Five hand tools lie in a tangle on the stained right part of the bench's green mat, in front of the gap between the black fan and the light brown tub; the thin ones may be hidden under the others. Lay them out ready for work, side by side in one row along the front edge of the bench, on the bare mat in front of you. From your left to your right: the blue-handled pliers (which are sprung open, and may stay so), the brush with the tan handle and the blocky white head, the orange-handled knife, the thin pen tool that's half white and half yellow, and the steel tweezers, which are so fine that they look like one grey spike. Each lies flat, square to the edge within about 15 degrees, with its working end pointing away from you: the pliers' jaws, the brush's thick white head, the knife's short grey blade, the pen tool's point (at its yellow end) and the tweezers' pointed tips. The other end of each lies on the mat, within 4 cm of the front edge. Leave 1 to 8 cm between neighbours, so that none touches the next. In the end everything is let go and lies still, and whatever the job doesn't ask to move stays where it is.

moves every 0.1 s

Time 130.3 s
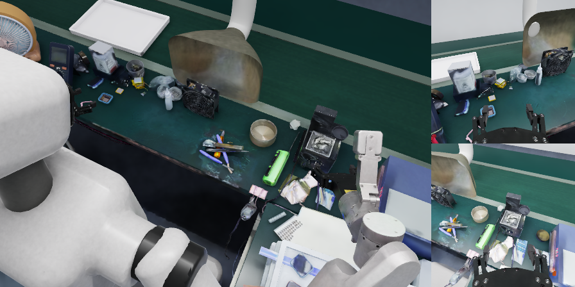C560 R566675333507558581600500492070e517681234 L397711418564527572574502433070e322674300

R492503508497500502460
R485505516494500504460
R472514530490500506465
R464523539486500508484e546432481
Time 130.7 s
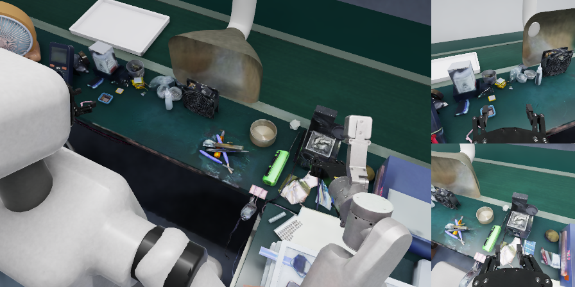C560 R561676340504562578599506491027e522676234 L397711418564527572574502433070e322674300

R455540543479500511494e557423496
R446552548475501513500e568416519
R440562552470502515500e576394543
R438569553467504515500e565445573
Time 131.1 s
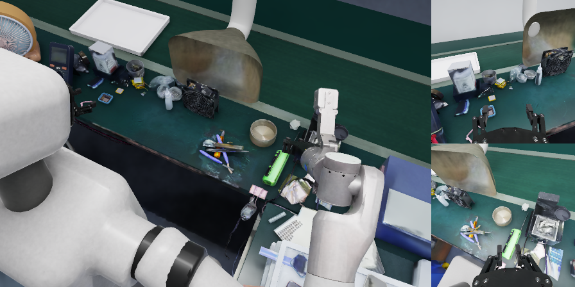C560 R545684357491570571598517495024e536661238 L397711418564527572574502433070e322674300

R446574547463508514500e549480595
R450574546461509512500e534498609
R446572550462505510500e523504619
R440567556463501509500e512503627
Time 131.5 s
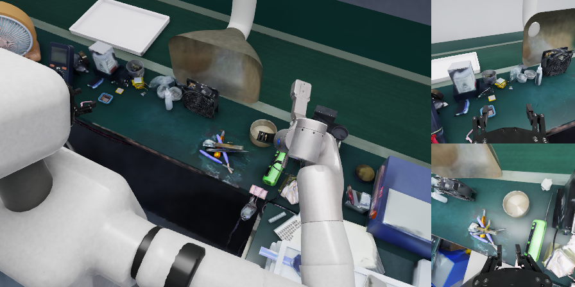C560 R532705370482585550593531479024e544661261 L397711418564527572574502433070e322674300

R440562559467499507500e501500626
R445554559472498505500e488497617
R463536545484498502500e485495582
R481521529494499501500
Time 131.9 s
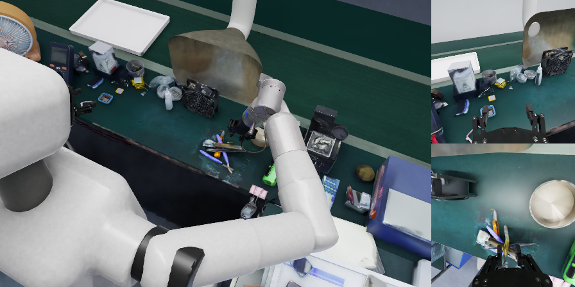C560 R515725387475594521590531470024e542662295 L397711418564527572574502433070e322674300

R495511511
R496504503
hold
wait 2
R499502500
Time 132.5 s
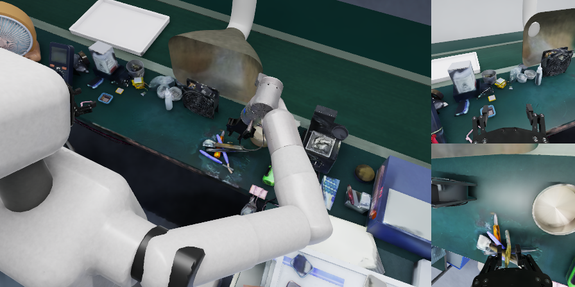C560 R514727389475595520590531469024e541662298 L397711418564527572574502433070e322674300

R498503500
R498504500
R498505500499500501500e505489502
R499505499e506487502
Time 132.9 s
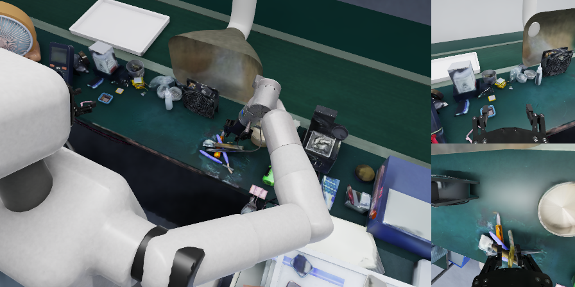C560 R512729389473594519590532470024e541661299 L397711418564527572574502433070e322674300

R505502500499501500500
R503502501
R500504500
R498505499500501501500
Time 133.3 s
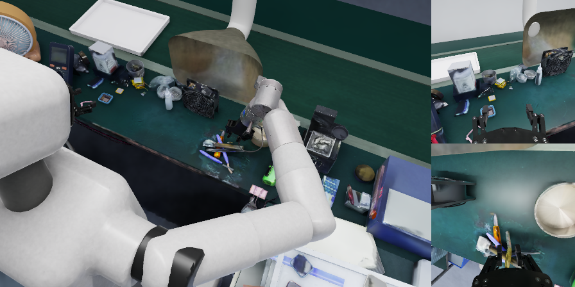C560 R513730389473594519589532469024e541660299 L397711418564527572574502433070e322674300

R498505499e502494501
R499504499499501501500e503492502
R503503500
R502503501
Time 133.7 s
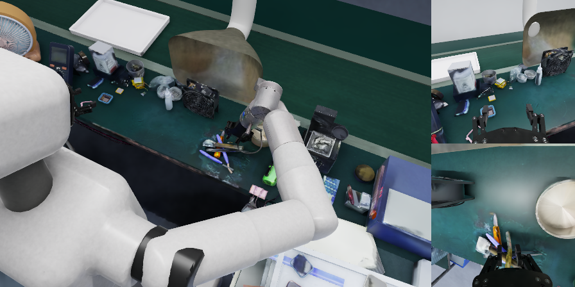C560 R512731389472594518589533468024e542658300 L397711418564527572574502433070e322674300

R500504500499501501500
R499505499
R499505499
R498505499499500501500e501495502
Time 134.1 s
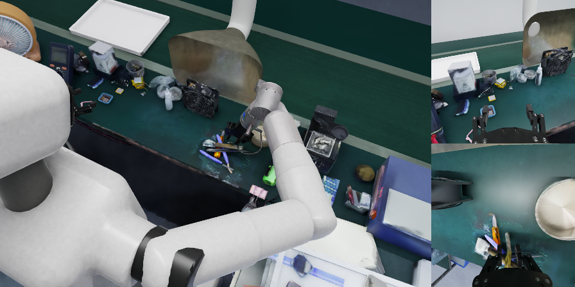C560 R512733388471594518588534467024e542659300 L397711418564527572574502433070e322674300

R498505500e501494503
R501503501
R500502502
R499504501
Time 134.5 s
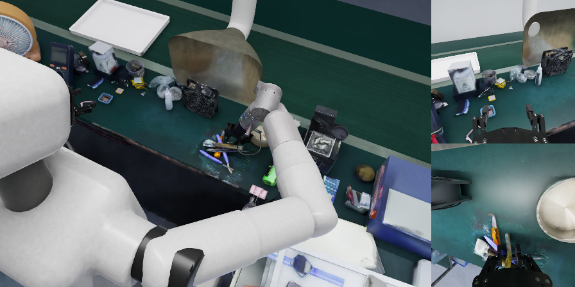C560 R512734389470594517588534467024e542658301 L397711418564527572574502433070e322674300

R498505501
R498505500
R498504500
R498504500
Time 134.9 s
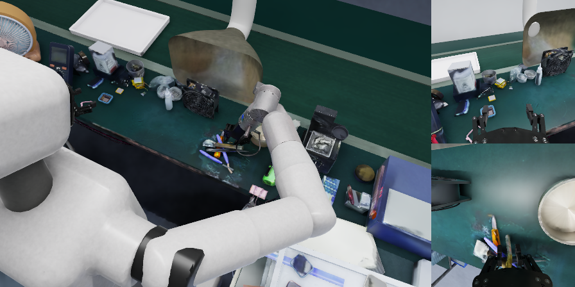C560 R511735389470594517588534467024e541658301 L397711418564527572574502433070e322674300

R498505500
R498505500e501496502
R498505500e501495502
R501503501
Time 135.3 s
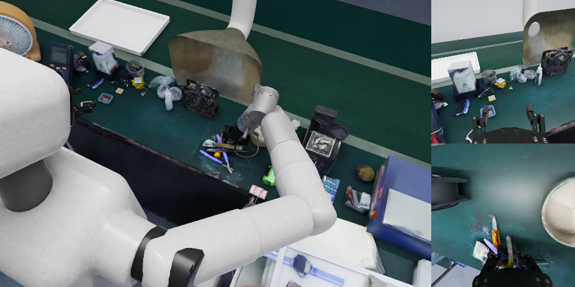C560 R510737389470594517588534467024e541658302 L397711418564527572574502433070e322674300

R501503502
R499504501
R498505501
R499504500
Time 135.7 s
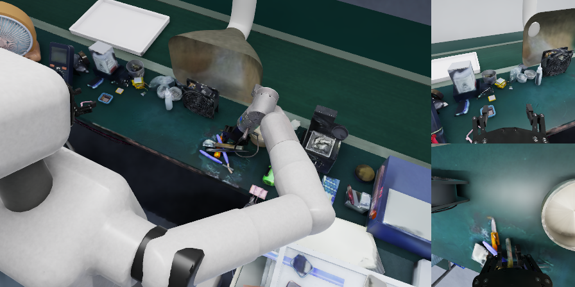C560 R510738389470594517588534467024e541658303 L397711418564527572574502433070e322674300

R499502500
hold
hold
hold
R500501500500501500476
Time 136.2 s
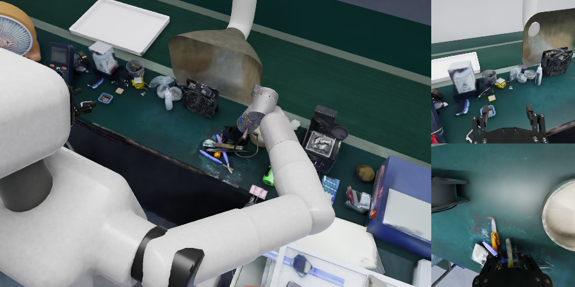C560 R510739389470594517588534466019e541658303 L397711418564527572574502433070e322674300

R500501500500500500476
R500500499500500500487
R500500499500500500489
R500500500500500500489
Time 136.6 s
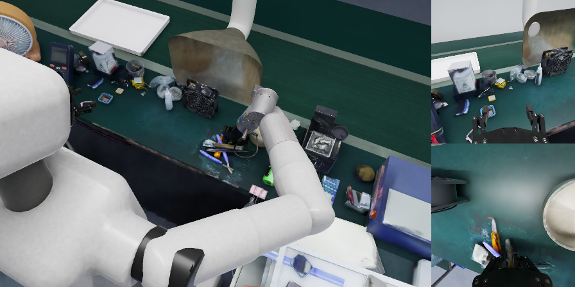C560 R510739389470594517588534466012e541658303 L397711418564527572574502433070e322674300

R501500500500500500489
R501492500
R500484500
R501473501
R501466501
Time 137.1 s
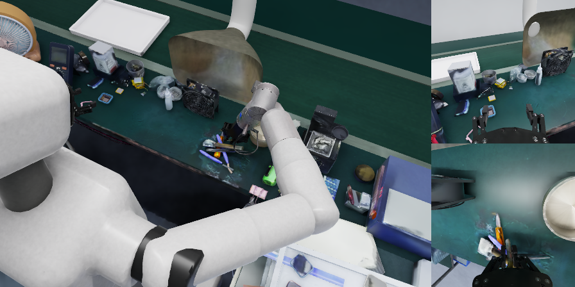C560 R509732389470594517587534466012e542656302 L397711418564527572574502433070e322674300

R502469502
R502475502
R501486501
R498496500
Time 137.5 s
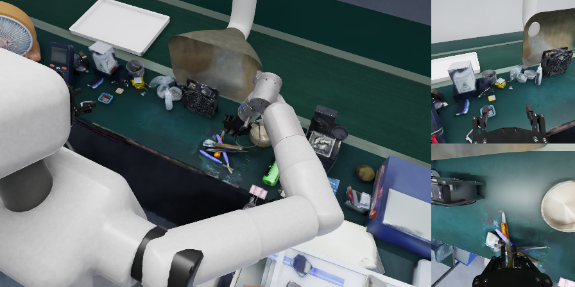C560 R510724389470594519588534467012e543654300 L397711418564527572574502433070e322674300

hold
hold
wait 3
R495498496501492499505
R490497491502485498500
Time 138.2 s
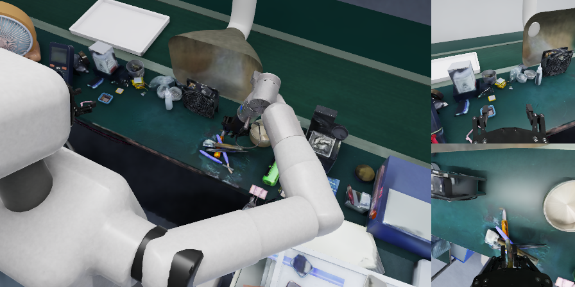C560 R509724388470594517591534475012e543654301 L397711418564527572574502433070e322674300

R483496491504474497500
R479497491506464496500e504464515
R477496493507459496500
R479495493508452494500e497448527
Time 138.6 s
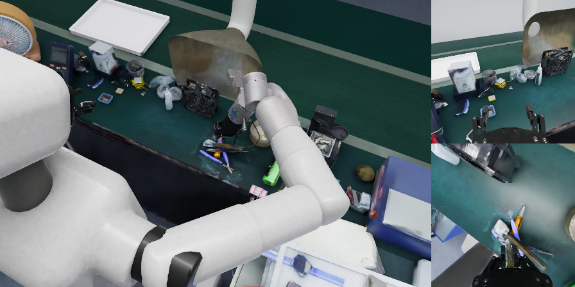C560 R502724386468594513594531513012e544646304 L397711418564527572574502433070e322674300

R477496492508444495500e490446532
R474497490508437495500e484447536
R474498486508430495500e479452538
R476499482508426495500e476460537
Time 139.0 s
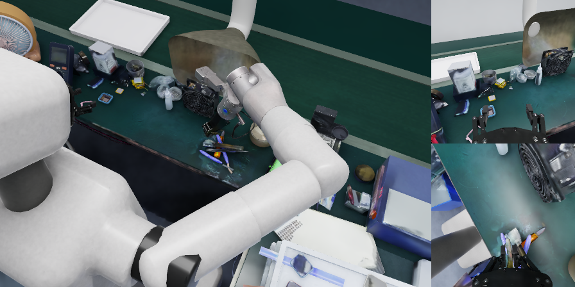C560 R492723388464593508574523564012e540635313 L397711418564527572574502433070e322674300

R479501481507427496500e475472534
R483502484506434497500e475484530
R484503495507449501500
R482503501508457504500
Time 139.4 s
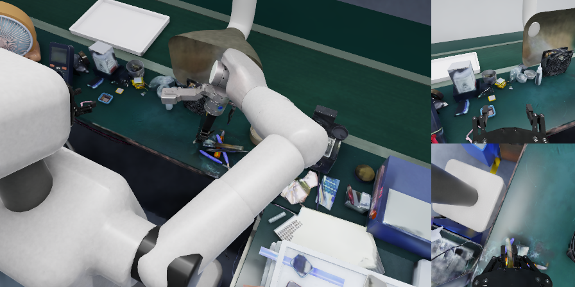C560 R484723383466593488498512599012e532630324 L397711418564527572574502433070e322674300

R481505500507459506500
R480506500507458507500
R480509499507458508500
R478509498507459510500
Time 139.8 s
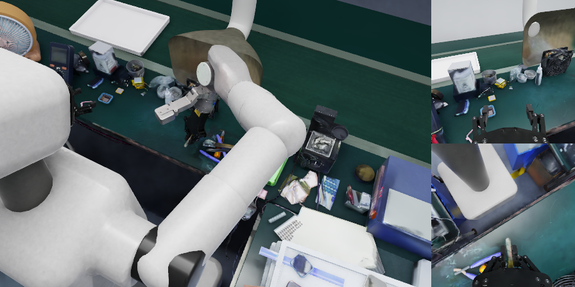C560 R477726383466591477440498580012e524634330 L397711418564527572574502433070e322674300

R479514500507459511500
R481517502507460512500
R486524503505471509500
R490530505503483506500e470523512
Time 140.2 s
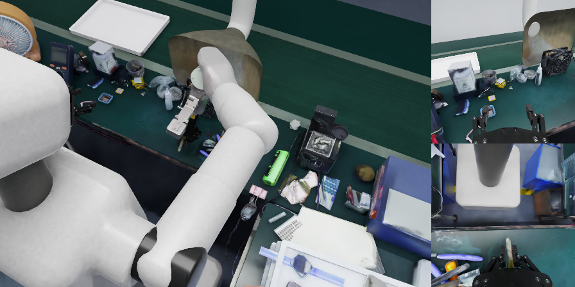C560 R471733384466589469411481542012e514642336 L397711418564527572574502433070e322674300

R494525503501492503500e478516508
R499519500
R500512502
R501509504
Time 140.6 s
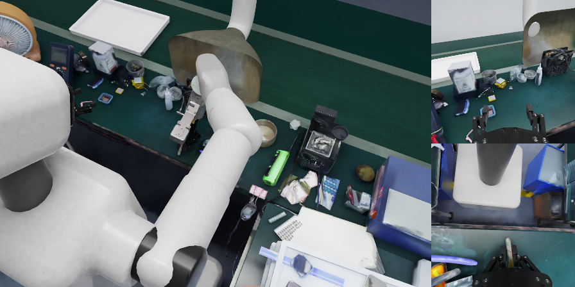C560 R470740385466588468410479538012e507647338 L397711418564527572574502433070e322674300

R501507506
R502508506
R502508505
R502507504
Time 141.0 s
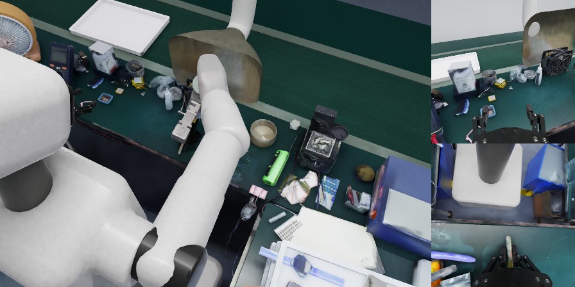C560 R471742388466588468410479538012e502651339 L397711418564527572574502433070e322674300

R501505502
R500502500
hold
Re499495502
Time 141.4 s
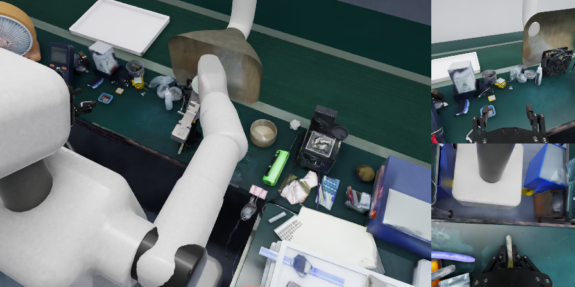C560 R470743388466589468410479538012e502653338 L397711418564527572574502433070e322674300

Re500494502
R502501500e500493502
R502501501e500493502
R502501501e500493502
R502500500500500500514
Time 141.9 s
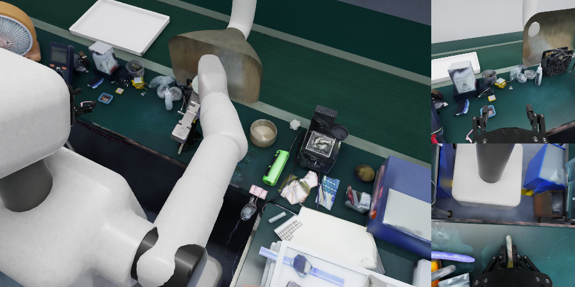C560 R470743388466588468410479538013e502654338 L397711418564527572574502433070e322674300

R501500500500500500512
R501500500500500500509
R503502498
R503502498
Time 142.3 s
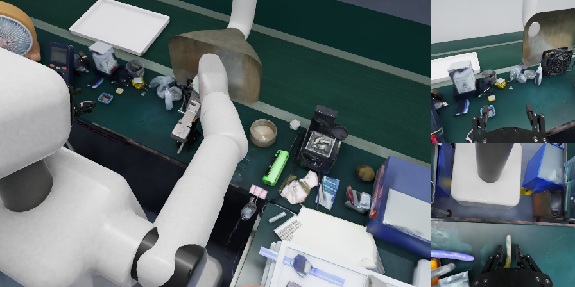C560 R470742388465588469410478538022e502653338 L397711418564527572574502433070e322674300

R502502498
R502502498
R502502498
R502502498
R502502498
R502492498499499499509
R502481498499499499509
R506462501500506496506
R512450500499513492500
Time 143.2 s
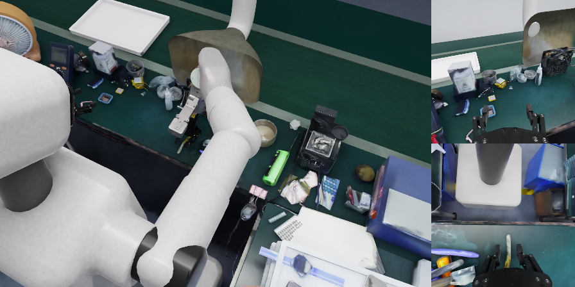C560 R472733387468589468412484544030e509646337 L397711418564527572574502433070e322674300

R525454499498523486500e538447490
R532465498498531481500e531447488
R539477496499534478500
R535483496500535480500
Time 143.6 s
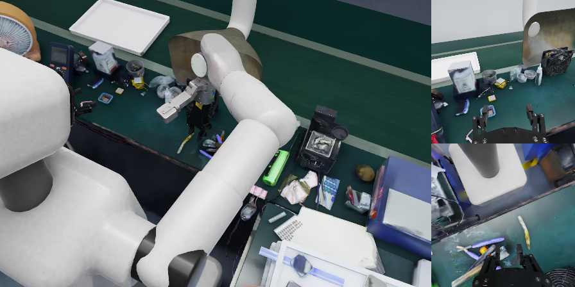C560 R485722386481595477440507580030e522629332 L397711418564527572574502433070e322674300

R534490494501535482500
R533494494502535483500
R533498494504536484500e512476487
R532501495505537485500e510481488
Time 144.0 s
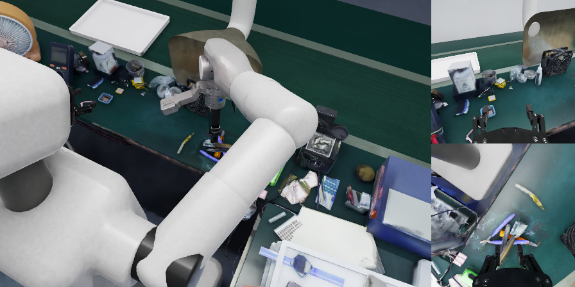C560 R498721384495599488493512599030e528621326 L397711418564527572574502433070e322674300

R533504494506535486500
R530509494507533488500
R521514494505524492500
R511517495503515495500
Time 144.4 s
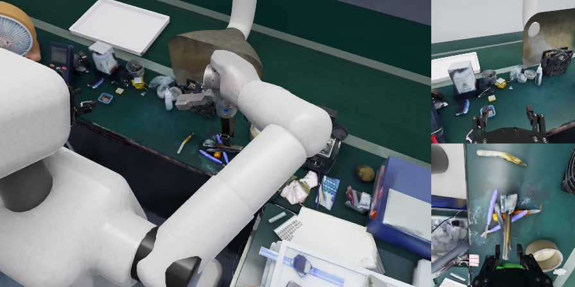C560 R510725382508600496535501594030e532620322 L397711418564527572574502433070e322674300

R502511497501507498500
R498504497
R497500500
R498499500
R498499500
R498499500
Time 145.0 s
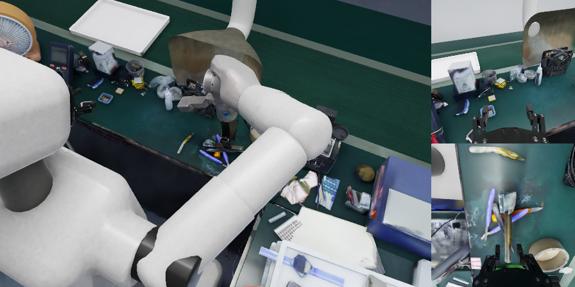C560 R510727381509599495538501592030e533622322 L397711418564527572574502433070e322674300

hold
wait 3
R500504501
R499508501
R499511500
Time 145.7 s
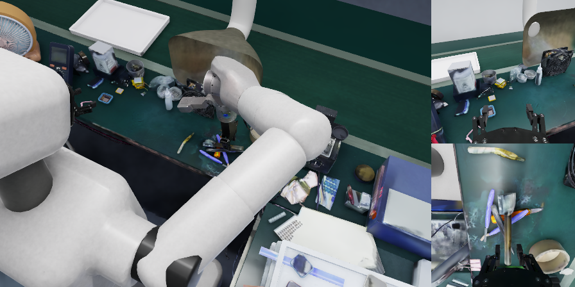C560 R510728382509599496539500592030e532623323 L397711418564527572574502433070e322674300

R498507500
R499507500
R499509501
R499511500
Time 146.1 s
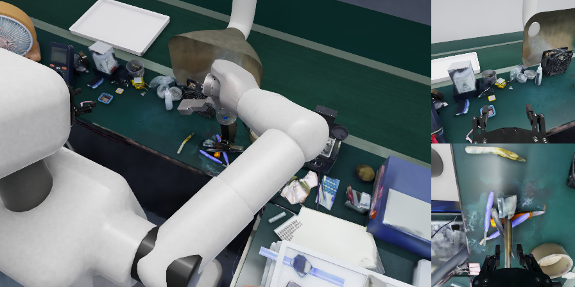C560 R510731382509600496539500592030e532625323 L397711418564527572574502433070e322674300

R499512500
R500512500
R500508499
R500503499
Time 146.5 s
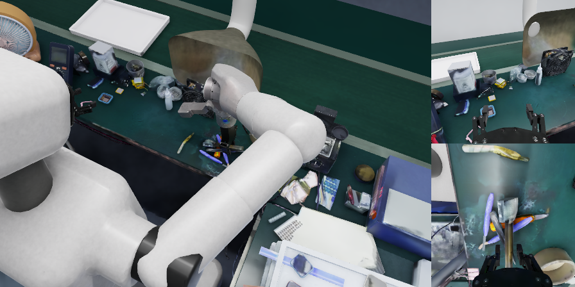C560 R510734382509600496539501592030e532627324 L397711418564527572574502433070e322674300

hold
hold
R500501500501499500469
R500501500501499500469
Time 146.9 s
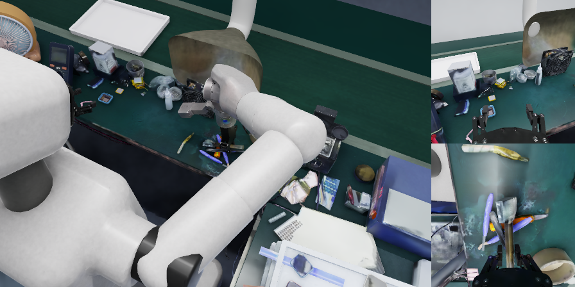C560 R510735382509600496538500592023e532627324 L397711418564527572574502433070e322674300

R499501499500500500478
R500500500500500500478
R500500500500500500478
R500494500
R500487500
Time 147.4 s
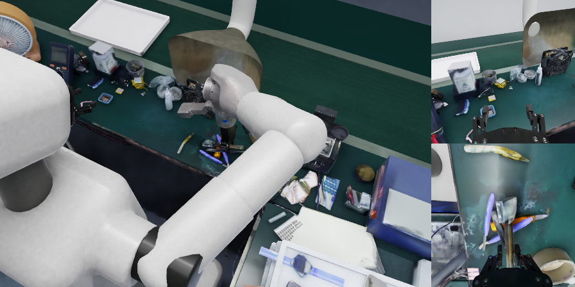C560 R510733382509600496538500592023e532626323 L397711418564527572574502433070e322674300

R500477501
R500471501
R501474502
R501479502
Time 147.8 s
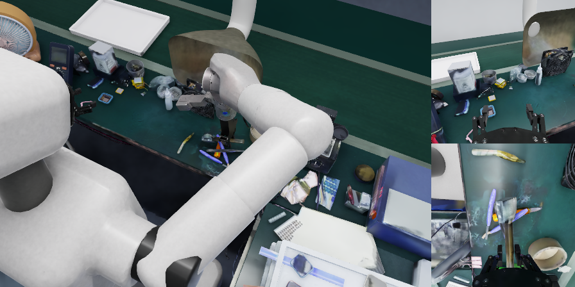C560 R510724382509600496538500592023e533621322 L397711418564527572574502433070e322674300

R501488501
R500495501
hold
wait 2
R491495500505506499490
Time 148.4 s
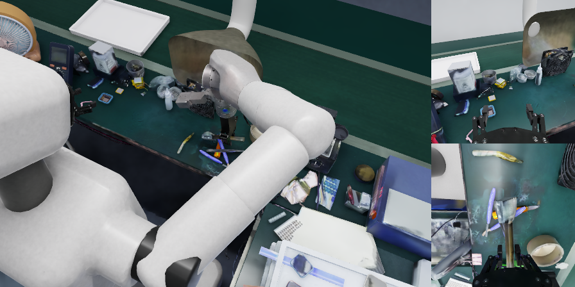C560 R510722382510599498540498592023e533620321 L397711418564527572574502433070e322674300

R483491500509512499490
R466493500516521501490
R455497502522529502490
R444503500522535507490e503529499
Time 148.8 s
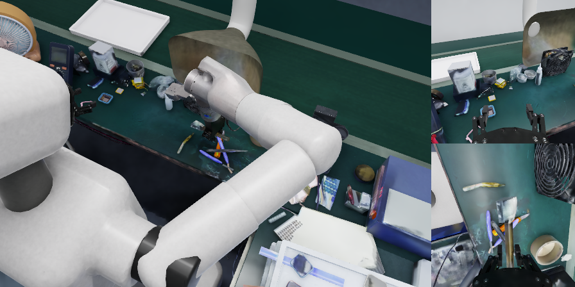C560 R498720385508598515561483577023e537627318 L397711418564527572574502433070e322674300

R440502504524545508490
R431504508523557512490e483526520
R424508507520569517490e473533529
R424515505514579519490e460544537
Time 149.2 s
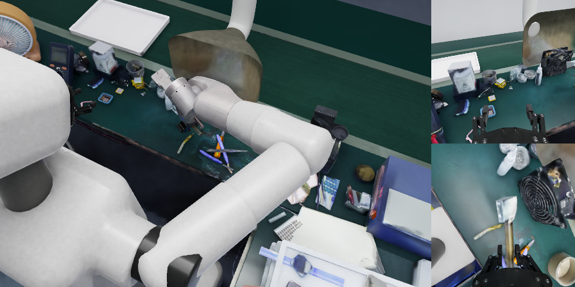C560 R478719395498592539584481550023e533634321 L397711418564527572574502433070e322674300

R428524500506585521490e449557539
R435541498494584519490e432567542
R439555499485575517490e417571538
R453557501485545511490e430559523
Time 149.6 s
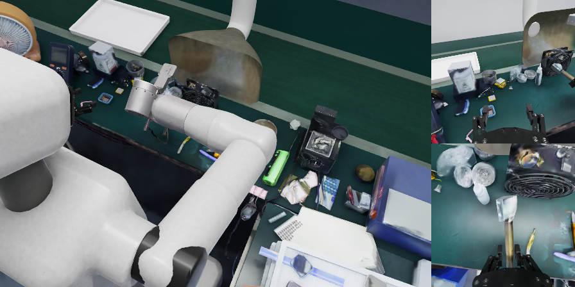C560 R458731401512594533593501463023e515652333 L397711418564527572574502433070e322674300

R473548505491514505490
R496531506497504501490
R499521501
R498511499e495513496
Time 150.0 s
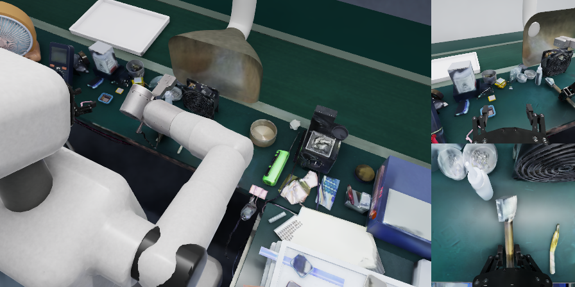C560 R454742403512595528590501456023e505660334 L397711418564527572574502433070e322674300

R499504499e497510496
R498502498
hold
hold
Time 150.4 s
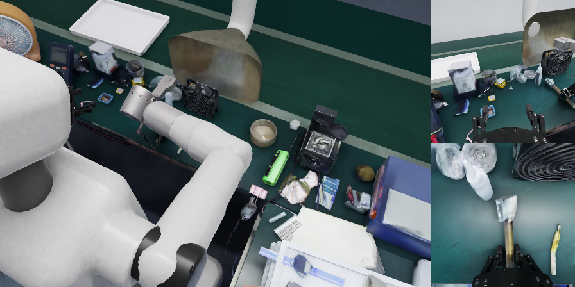C560 R454743403512595528590501456023e504662334 L397711418564527572574502433070e322674300

R500500499499500500514
R500499499500500500513
R500498500500500500511
hold
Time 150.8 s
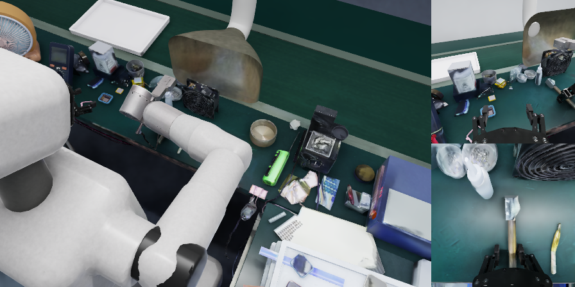C560 R454743403512595527590501456034e504662334 L397711418564527572574502433070e322674300

hold
hold
hold
R501487500500500499486
R501475500500500499486
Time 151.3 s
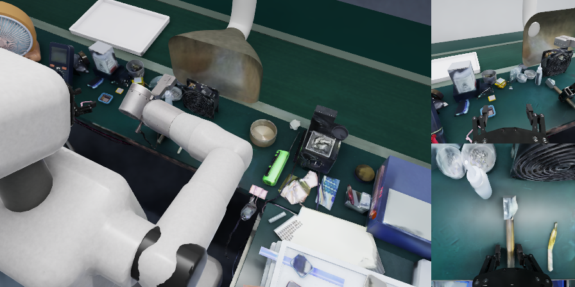C560 R454740402513596526590500456026e505660334 L397711418564527572574502433070e322674300

R508460498498488498491
R517451493495477496500
R530460492493467494500
R536473490492460492500
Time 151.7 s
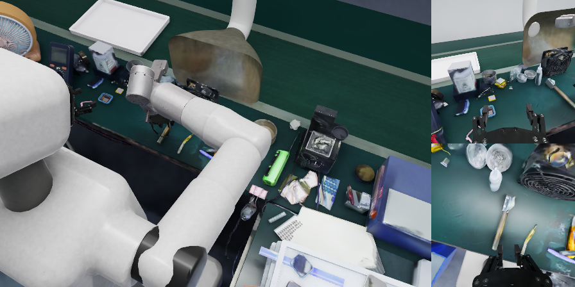C560 R461725398509597521600492495021e514649334 L397711418564527572574502433070e322674300

R540486487492458493500
R538491486492457495500
R539497484491459495500e523463490
R536500483491459496500e514438496
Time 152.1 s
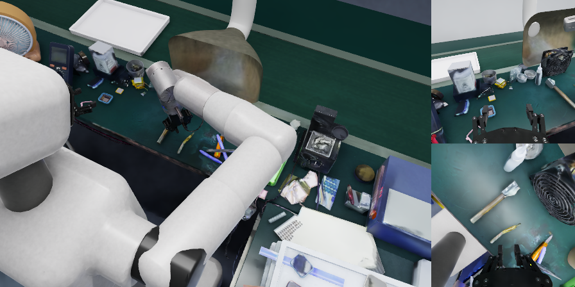C560 R472722393504599516587489549021e524640330 L397711418564527572574502433070e322674300

R543502480491451495500e506421497
R553504473488442494500e499414495
R562510466486432493500e498420492
R573515457483423492500e500432490
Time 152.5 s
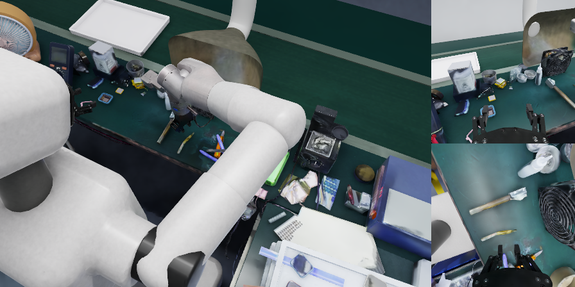C560 R475724396496598520565488575021e525626330 L397711418564527572574502433070e322674300

R575521450481427489500e503452490
R576526444480434487500e505472490
R566520450482454487500e505483493
R546511467488477490500e503492496
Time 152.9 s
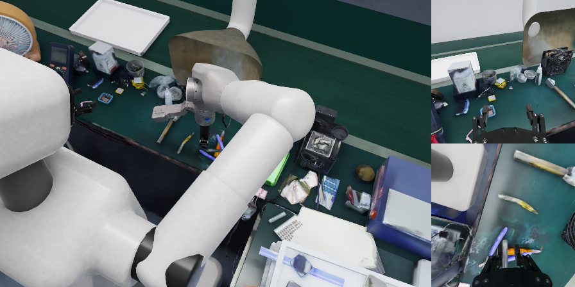C560 R493731383498600502509498600021e526618328 L397711418564527572574502433070e322674300

R515502492497496497500
hold
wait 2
R500504500
R499508501
